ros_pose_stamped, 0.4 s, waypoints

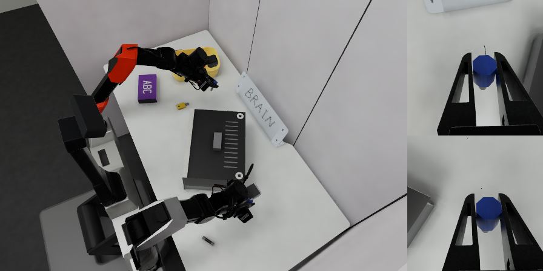R 399 -342 122, 74 5 -67, 4 -100 -3, 17. L 514 150 172, 72 -22 -66, -20 -97 10, 17. Camera 107 -571 1157, 23 45 -86, 90 -45 0
right_pose: {position: {x: 0.3988, y: -0.3421, z: 0.1218}, orientation: {x: -0.913, y: -0.013, z: -0.406, w: 0.021}}
right_gripper: {position: 0.0174}
left_pose: {position: {x: 0.5138, y: 0.1501, z: 0.1721}, orientation: {x: 0.909, y: -0.074, z: 0.400, w: 0.086}}
left_gripper: {position: 0.0174}

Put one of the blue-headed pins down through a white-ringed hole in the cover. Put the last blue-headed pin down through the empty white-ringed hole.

right_pose: {position: {x: 0.4120, y: -0.2938, z: 0.1595}, orientation: {x: -0.865, y: -0.063, z: -0.496, w: 0.038}}
right_gripper: {position: 0.0000}
left_pose: {position: {x: 0.5395, y: 0.0650, z: 0.1857}, orientation: {x: 0.859, y: -0.149, z: 0.476, w: 0.116}}
left_gripper: {position: 0.0032}
